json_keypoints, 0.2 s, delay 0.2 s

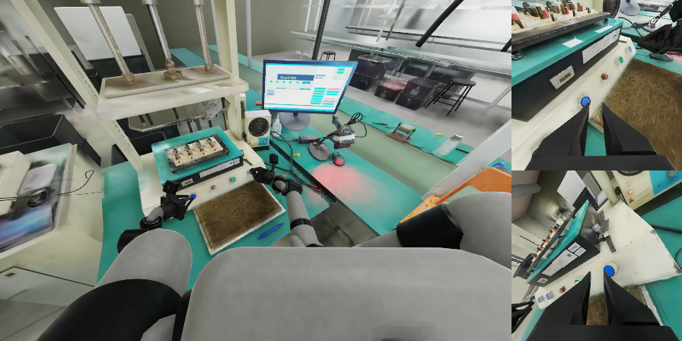R 614 76 68, 68 68 -26, 37 -63 -68, 20. L 444 340 79, 81 -36 -46, -40 -92 0, 20. Base. Camera 63 59 640, 70 1 -72, 1 -100 0
{"right": {"points": [531.8, -6.4, 98.8, 606.1, 88.3, 81.2, 621.1, 63.1, 54.0]}, "left": {"points": [346.5, 382.8, 134.9, 435.7, 321.6, 79.1, 451.9, 358.5, 79.0]}, "base": [0.0, 0.0, 0.000]}

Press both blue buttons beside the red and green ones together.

{"right": {"points": [537.2, 1.6, 80.8, 611.5, 95.9, 61.2, 625.8, 70.8, 34.3]}, "left": {"points": [355.7, 379.5, 112.5, 443.1, 316.8, 55.3, 460.1, 355.0, 54.8]}}
